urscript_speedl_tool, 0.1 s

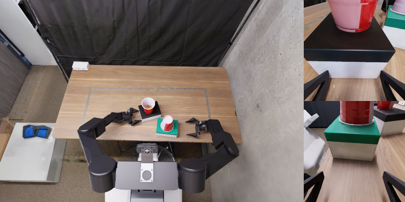R 270 1292 455, -94 33 1, 1 0 100, 97. L -108 1307 565, 90 34 25, 28 -3 -96, 87. Camera 1340, 0 88 47, 100 0 0

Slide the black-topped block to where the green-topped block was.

speedl(in_tool([0.000, 0.000, 0.000, 0.00, 0.00, 0.00]), a=5) # right
rq_move(6) # right
speedl(in_tool([0.046, -0.015, 0.097, -0.13, 0.01, 0.10]), a=5) # left
rq_move(30) # left
